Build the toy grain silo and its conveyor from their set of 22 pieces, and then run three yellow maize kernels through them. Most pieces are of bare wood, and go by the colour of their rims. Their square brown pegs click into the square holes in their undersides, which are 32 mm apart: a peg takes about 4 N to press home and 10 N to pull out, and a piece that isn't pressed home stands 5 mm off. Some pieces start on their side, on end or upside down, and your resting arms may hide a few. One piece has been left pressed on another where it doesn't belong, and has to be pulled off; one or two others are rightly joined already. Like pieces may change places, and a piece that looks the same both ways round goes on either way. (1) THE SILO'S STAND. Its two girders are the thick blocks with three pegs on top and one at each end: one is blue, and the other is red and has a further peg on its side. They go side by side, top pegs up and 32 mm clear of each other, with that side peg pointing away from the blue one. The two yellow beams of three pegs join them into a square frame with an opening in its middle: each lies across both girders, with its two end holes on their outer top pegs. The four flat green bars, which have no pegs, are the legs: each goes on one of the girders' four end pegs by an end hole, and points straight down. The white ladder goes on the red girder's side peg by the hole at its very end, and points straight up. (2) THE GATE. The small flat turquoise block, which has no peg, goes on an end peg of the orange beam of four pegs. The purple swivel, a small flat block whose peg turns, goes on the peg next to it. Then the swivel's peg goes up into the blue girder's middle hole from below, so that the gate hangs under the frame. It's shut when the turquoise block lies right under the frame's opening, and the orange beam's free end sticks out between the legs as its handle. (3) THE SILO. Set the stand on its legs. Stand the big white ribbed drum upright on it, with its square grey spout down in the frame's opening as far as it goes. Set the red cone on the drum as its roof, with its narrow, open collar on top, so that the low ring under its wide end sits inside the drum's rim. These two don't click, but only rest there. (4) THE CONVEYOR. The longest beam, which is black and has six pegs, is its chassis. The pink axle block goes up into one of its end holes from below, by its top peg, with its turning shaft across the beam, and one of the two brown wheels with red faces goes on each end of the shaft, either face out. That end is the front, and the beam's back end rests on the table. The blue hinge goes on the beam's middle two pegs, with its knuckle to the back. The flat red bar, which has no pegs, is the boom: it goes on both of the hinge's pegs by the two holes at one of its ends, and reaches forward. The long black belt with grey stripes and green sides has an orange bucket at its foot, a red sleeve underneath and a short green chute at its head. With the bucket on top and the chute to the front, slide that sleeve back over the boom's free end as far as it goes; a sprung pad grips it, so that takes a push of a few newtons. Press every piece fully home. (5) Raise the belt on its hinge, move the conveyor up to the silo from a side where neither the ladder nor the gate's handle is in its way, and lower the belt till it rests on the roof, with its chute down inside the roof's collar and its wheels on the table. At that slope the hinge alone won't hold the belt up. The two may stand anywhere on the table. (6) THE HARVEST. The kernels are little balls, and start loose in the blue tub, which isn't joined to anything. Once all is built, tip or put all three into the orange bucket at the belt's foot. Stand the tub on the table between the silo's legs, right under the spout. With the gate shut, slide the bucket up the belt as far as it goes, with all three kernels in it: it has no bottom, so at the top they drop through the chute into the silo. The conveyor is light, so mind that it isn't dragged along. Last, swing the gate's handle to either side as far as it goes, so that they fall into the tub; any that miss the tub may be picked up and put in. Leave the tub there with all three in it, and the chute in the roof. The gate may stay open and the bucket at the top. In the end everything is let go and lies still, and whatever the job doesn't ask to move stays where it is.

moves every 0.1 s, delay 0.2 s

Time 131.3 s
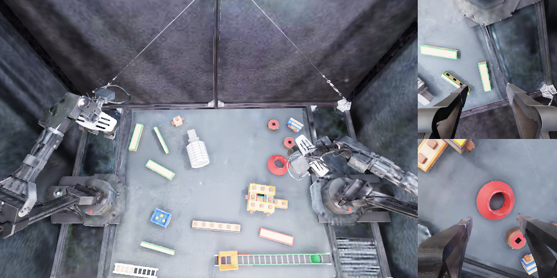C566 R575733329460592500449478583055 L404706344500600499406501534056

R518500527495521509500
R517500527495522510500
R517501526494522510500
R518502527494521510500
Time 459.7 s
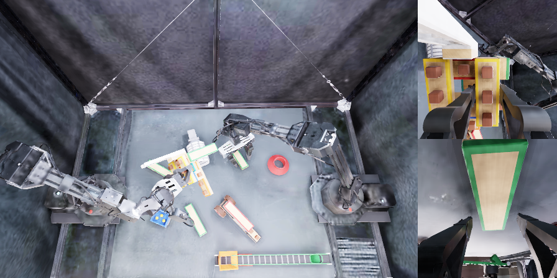C566 R532761337524588458587499549055 L478702314557545568559419504031

hold
hold
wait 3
R500501500499500500460
R500501500499500500460
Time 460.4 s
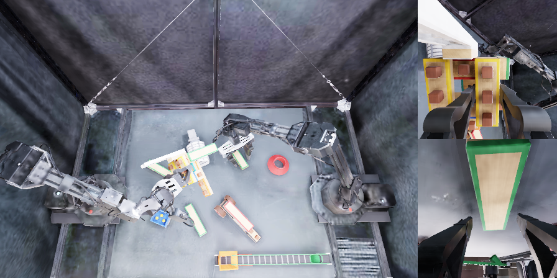C566 R532761337523588459587500549055 L478702314557545568559419504031

R501501500500500499460
R501500500500500500470
R500500500500500500470
R501500500500500500470
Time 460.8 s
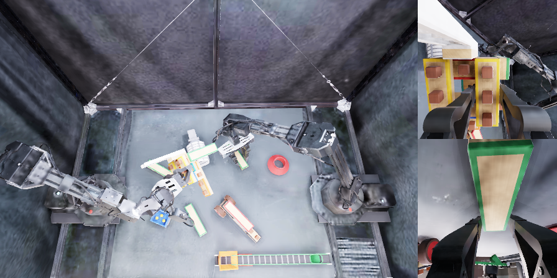C566 R532761337523588458587500550030 L478702314557545568559419504031

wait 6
R505486496499501500490 L508500502501494497490
R511472494 L515502505501488495490
R511466495500502500490 L518499504502487494490
R518469492500504501490 L519497504502488494490
R528476488499506501490 L519496505502487493490
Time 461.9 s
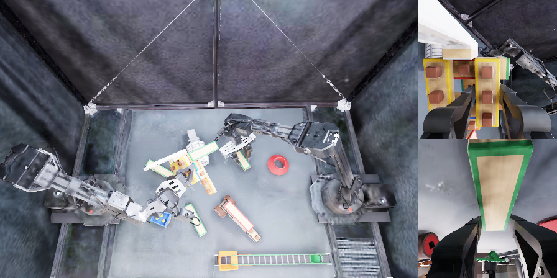C566 R534757335525587457587500550030 L481704314553543573556418508031

R533479486499507502490 L519497506502486493490
R525485491499506501490 L514496505501490495490
R523483490499507501490 L514496505501490495490
R526480487498508501490 L516495505501488493490
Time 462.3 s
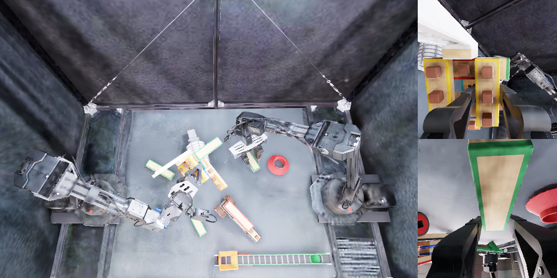C566 R542750331522586455589501546030 L486704315545538581550414513031

R530476485498509501490 L518496507501486493490
R521483490498507501490 L513495506501490494490
R514477491497509501490 L513495506501489494490
R510469490496513501490 L515496506501487493490
